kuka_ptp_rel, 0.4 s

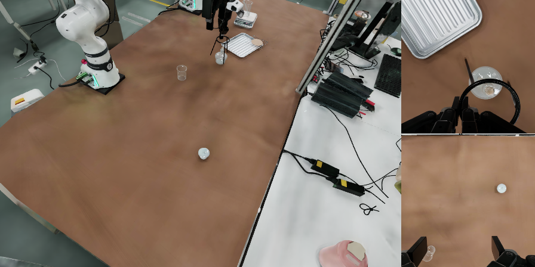R joints 4 2 1 -87 -1 94 5, 588 -476 497, 10 -1 -99, 1 -100 1, 88. L joints -33 29 -19 -103 12 128 -98, 426 34 148, 0 0 -100, 67 -75 0, 8. Camera 858 -1137 869, -22 53 -82, 88 47 7

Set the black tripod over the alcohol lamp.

L: PTP_REL {A1 -0.22, A2 0.89, A3 0.28, A4 -0.06, A5 0.33, A6 0.93, A7 -0.20}
L: GRIP(0.4)
